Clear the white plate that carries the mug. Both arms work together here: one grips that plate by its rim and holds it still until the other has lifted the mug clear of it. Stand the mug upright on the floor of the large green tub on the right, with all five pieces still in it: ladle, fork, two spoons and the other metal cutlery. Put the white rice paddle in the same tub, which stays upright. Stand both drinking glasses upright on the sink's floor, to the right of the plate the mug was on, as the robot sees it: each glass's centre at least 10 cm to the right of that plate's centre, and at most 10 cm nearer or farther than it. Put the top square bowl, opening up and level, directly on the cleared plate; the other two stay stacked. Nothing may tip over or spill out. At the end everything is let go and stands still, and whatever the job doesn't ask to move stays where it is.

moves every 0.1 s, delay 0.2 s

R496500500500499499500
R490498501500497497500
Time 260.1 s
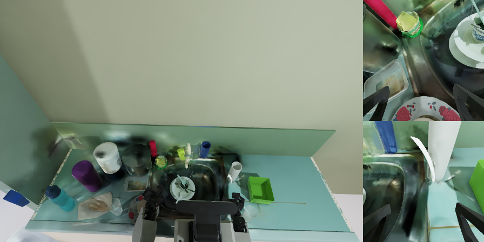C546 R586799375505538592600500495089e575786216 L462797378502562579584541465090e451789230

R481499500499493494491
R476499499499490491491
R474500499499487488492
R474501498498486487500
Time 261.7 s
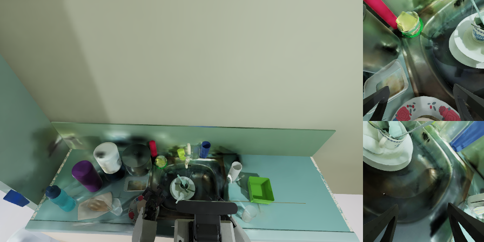C546 R553807369474555579565449557066e619781231 L462797378502562579584541465090e451789230

R481500501500486486495e517498534
R480500501499486486500e512499534
R479500501499487486495
R477499502500486487500
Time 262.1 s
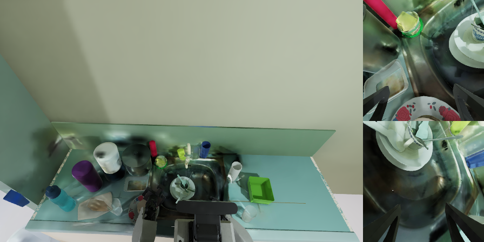C546 R545808367469563572540440570060e628779243 L462797378502562579584541465090e451789230

R479498504501486487500
R479498505500487486500e498502537
R477498504500487486494e491505535
R472498502500487488494
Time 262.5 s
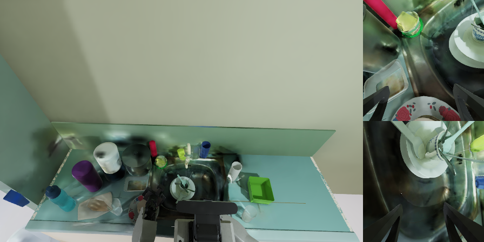C546 R536811365468571563513438577057e632779257 L462797378502562579584541465090e451789230

R471499499499486488494
R474497504500486487500
R475496507501486487500e481505533
R473496506501486488500e476507529
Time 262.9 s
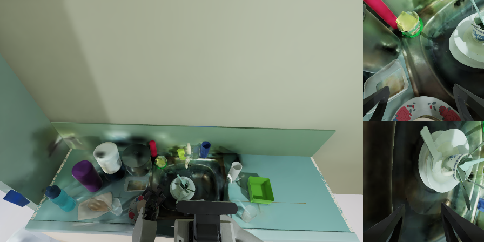C546 R526814363472579554485441580049e629780271 L462797378502562579584541465090e451789230

R469499500499486489494
R469503495497485488494
R473497504501486488495
R474495507502487488500
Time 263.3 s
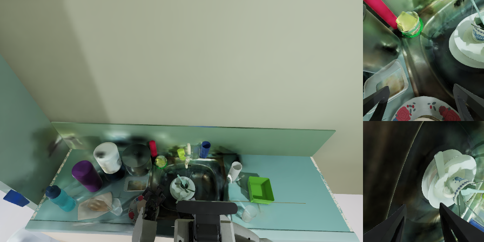C546 R516816361477586545458449575044e622781284 L462797378502562579584541465090e451789230

R476498505500489489500
R478501505499490491500
R483501507500492494500
R487502507501494495500e485500513
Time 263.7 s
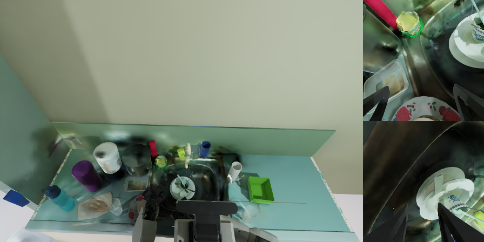C546 R507817362484590541438459567041e614781296 L462797378502562579584541465090e451789230

R490503506500495496500
R491504504500496496500
R492502504500497497500
R493501505500497498500
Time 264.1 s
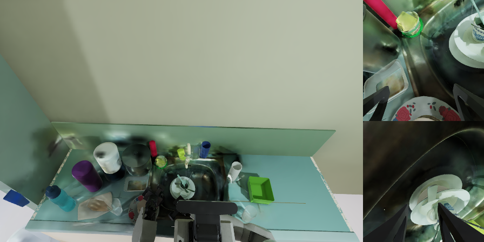C546 R503820365487591539430464562041e609781301 L462797378502562579584541465090e451789230

R496500504
R496501503500498499500
R495502503500498498500
R495502504
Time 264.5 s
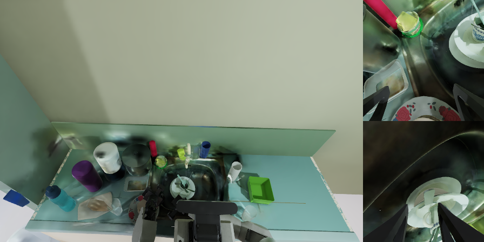C546 R501821366489592539427466559041e607781304 L462797378502562579584541465090e451789230

R495500504500498499500
R496499502
R498499501
R498498500
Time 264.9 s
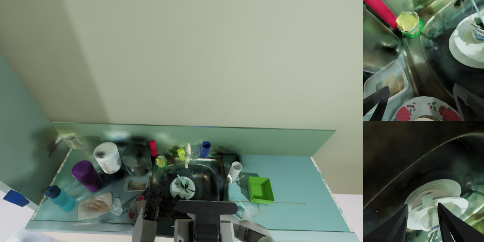C546 R500822367490592538425467558041e606781305 L462797378502562579584541465090e451789230

R498498499
R498498499
R498498500
R498498500
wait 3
